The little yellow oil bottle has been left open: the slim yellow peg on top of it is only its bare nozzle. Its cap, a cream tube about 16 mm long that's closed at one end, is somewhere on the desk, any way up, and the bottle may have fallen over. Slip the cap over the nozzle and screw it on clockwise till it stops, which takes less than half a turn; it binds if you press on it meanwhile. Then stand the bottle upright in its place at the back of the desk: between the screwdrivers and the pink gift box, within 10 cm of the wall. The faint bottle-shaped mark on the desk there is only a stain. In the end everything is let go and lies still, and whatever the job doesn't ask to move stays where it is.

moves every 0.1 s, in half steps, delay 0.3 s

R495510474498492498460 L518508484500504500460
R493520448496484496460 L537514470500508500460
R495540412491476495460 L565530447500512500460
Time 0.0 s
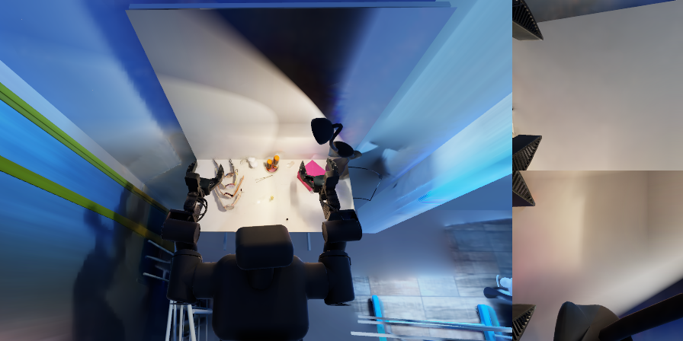C566 R553751376487525596599501514103e566781249 L441756376515528595599500484103e425782250

R492554386489468493460e573448348 L585540431500514500460e461476394
R495566376487466491460e576418325 L596554420496518500468e444462391
R497574376485466490468 L594558420496520502479
R489578374485464492482 L594558422496518500490
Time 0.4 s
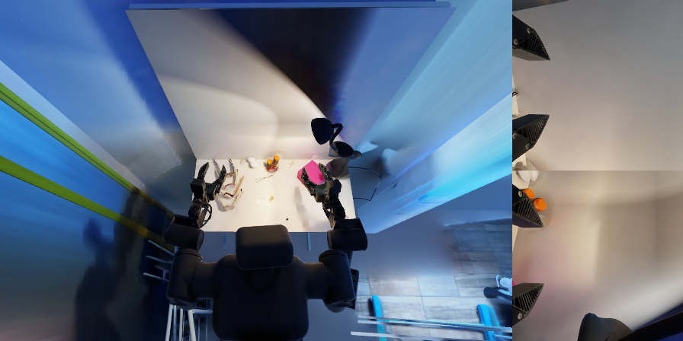C566 R548755361468528591594500533056e572775233 L453758367522525594597500478055e422780239

R489580376487464491493e525376371 L598562421496520498500
R487588379487464493500e522380399 L599562423496520498500e455458452
R484592381487464493500 L597566426496518500500
R480588402487464495500 L597566430498518500500
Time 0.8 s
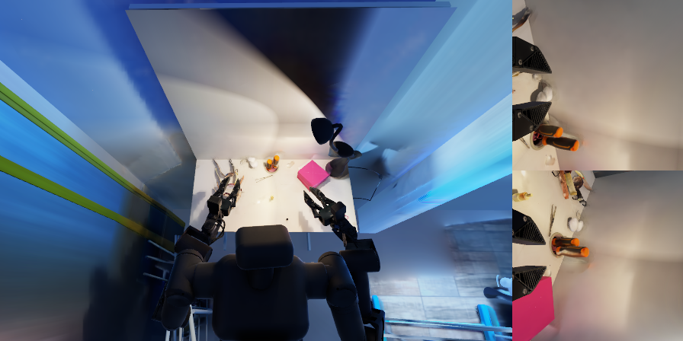C566 R545767336446535577581497558024e580757204 L472766353534524591594500465034e413773223

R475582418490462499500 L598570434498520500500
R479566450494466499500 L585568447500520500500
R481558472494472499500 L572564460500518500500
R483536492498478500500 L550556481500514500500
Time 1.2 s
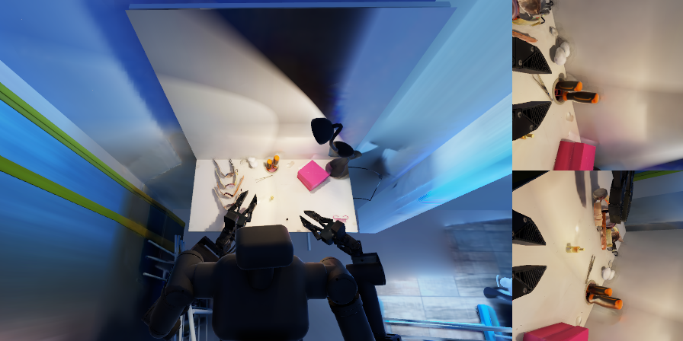C566 R540783316429541557561498579024e585743195 L491778339545524586589500454034e408768218

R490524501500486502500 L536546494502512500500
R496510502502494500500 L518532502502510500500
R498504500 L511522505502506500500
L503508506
